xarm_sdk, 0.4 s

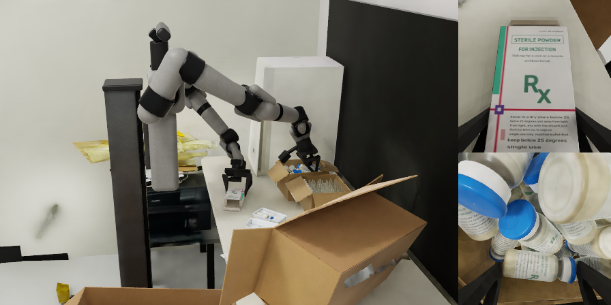R 556 82 108, 35 1 -94, 0 100 1, 67. L 256 88 20, -22 -71 -67, -96 29 1, 70. Camera -59 -1743 866, 15 93 -34, 99 -16 0
right.set_servo_cartesian([555.6, 82.0, 107.7, 179.5, 20.3, 179.9])
right.set_gripper_position(629)
left.set_servo_cartesian([256.2, 88.2, 19.9, 179.5, -47.9, -106.2])
left.set_gripper_position(657)

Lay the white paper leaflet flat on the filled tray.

right.set_servo_cartesian([548.6, 82.2, 131.0, 179.5, 20.0, 180.1])
right.set_gripper_position(622)
left.set_servo_cartesian([256.5, 88.2, 20.1, 179.5, -47.9, -106.3])
left.set_gripper_position(631)
